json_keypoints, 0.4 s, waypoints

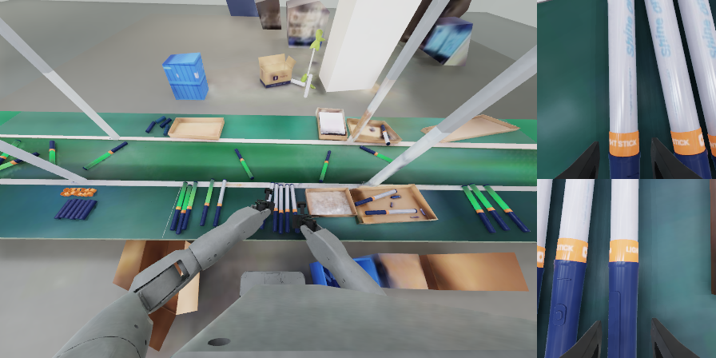R 436 -127 57, 47 3 -88, 4 -100 -2, 35. L 515 54 61, 47 -12 -87, -24 -97 1, 35. Base. Head 0 57. Camera 158 59 914, 54 -1 -84, 0 -100 2
{"right": {"points": [379.6, -131.1, 162.4, 435.2, -99.8, 57.2, 437.2, -154.5, 56.2]}, "left": {"points": [458.3, 68.4, 165.4, 508.4, 27.0, 60.8, 521.5, 80.8, 60.4]}, "base": [0.0, 0.0, 0.000], "head": [0.004, 0.993]}

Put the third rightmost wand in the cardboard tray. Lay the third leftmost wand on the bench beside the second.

{"right": {"points": [385.0, -133.1, 154.3, 442.0, -104.4, 49.0, 443.5, -159.1, 49.2]}, "left": {"points": [466.5, 72.7, 154.3, 517.3, 33.4, 49.3, 529.2, 87.0, 49.3]}}
